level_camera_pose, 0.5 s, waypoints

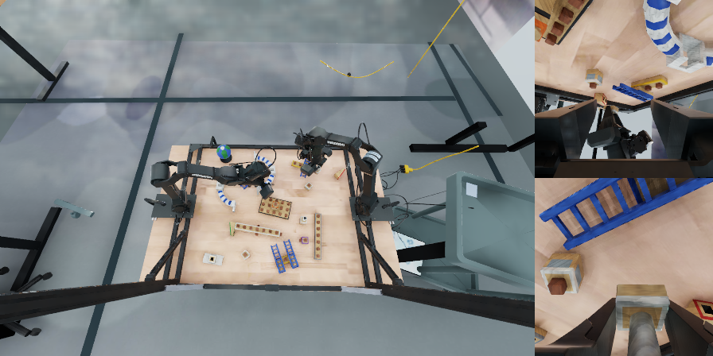R 263 963 483, 23 95 -22, 71 0 71, 31. L 11 918 402, 67 69 26, -44 9 89, 54. Camera 1046, 0 91 41, 100 0 0
R566741371523595478571500571031 L503729351567569526456509589054

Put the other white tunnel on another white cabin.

R555744355523594476572500569000 L485734358551579533440506580054
